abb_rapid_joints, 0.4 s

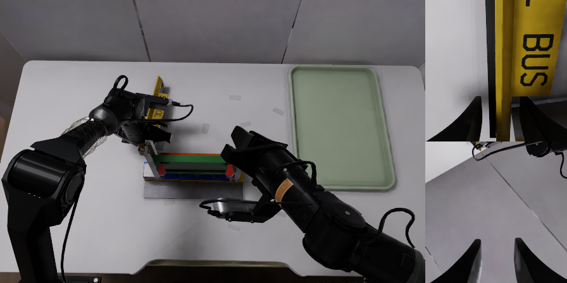R joints 62 68 -63 -46 40 -83, 263 -51 372, 75 45 -48, -8 79 61, 26. L joints -18 123 -80 1 51 -10, 381 182 36, 1 0 -100, -16 -99 0, 30. Camera 32 2 929, 37 0 -93, 2 -100 1
T_ROB_R: MoveAbsJ [61.7,68.2,-62.5,-46.4,40.1,-82.7], vmax, fine, tool0;
T_ROB_R: g_MoveTo 25.6;
T_ROB_L: MoveAbsJ [-18.4,123.0,-80.2,1.0,50.9,-10.2], vmax, fine, tool0;
T_ROB_L: g_MoveTo 30.4;

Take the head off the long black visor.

T_ROB_R: g_MoveTo 25.8;
T_ROB_L: MoveAbsJ [-18.4,122.8,-79.1,1.0,50.2,-10.1], vmax, fine, tool0;
T_ROB_L: g_MoveTo 30.9;
